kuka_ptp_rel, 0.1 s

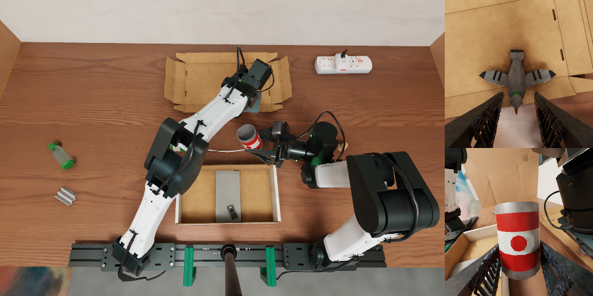R joints 5 107 28 65 -74 -10, 306 -63 135, 20 98 -8, 98 -20 -7, 52. L joints -36 140 116 -42 -10 -23, 487 -49 46, 43 -8 -90, -17 -99 0, 52. Camera 65 30 790, 32 -1 -95, 0 -100 1

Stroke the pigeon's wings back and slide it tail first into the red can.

R: GRIP(40.2)
L: PTP_REL {A1 -0.02, A2 0.23, A3 -0.12, A4 0.32, A5 -0.06, A6 -0.04}
L: GRIP(50.6)
